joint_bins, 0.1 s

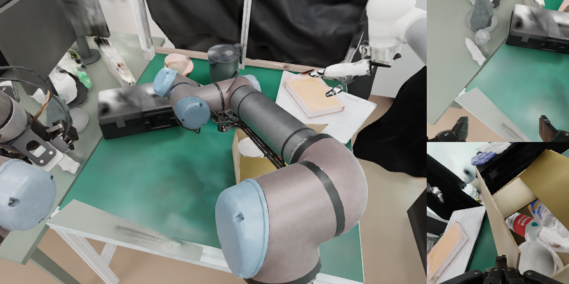R joints 112 -52 69 -96 -138 -26, 676 -98 204, 18 -73 -66, -74 33 -58, 0. L joints 73 -117 112 -104 -81 142, 410 359 371, 35 5 -94, 37 -93 9, 87. Camera 0 -1 892, 65 0 -76, 0 -100 0

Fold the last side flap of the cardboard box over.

129 127 131 127 128 129 0 128 128 128 128 128 128 255
